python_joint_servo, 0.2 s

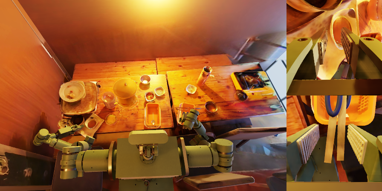R joints 128 -91 51 123 26 -148 -109, 310 -335 125, 15 -8 -99, -25 -97 4, 45. L joints -105 -84 26 -115 -45 133 1, 324 540 76, 49 -50 -71, 32 -65 69, 22. Camera -119 22 1366, 49 -1 -87, -4 -100 -1
right.servo_j([2.243, -1.593, 0.882, 2.147, 0.455, -2.576, -1.895])
right.gripper.move(0.045)
left.servo_j([-1.828, -1.474, 0.448, -2.009, -0.783, 2.317, 0.023])
left.gripper.move(0.022)

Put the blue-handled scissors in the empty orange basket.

right.servo_j([2.209, -1.557, 0.905, 2.200, 0.454, -2.589, -1.904])
right.gripper.move(0.038)
left.servo_j([-1.821, -1.472, 0.452, -2.011, -0.789, 2.314, 0.017])
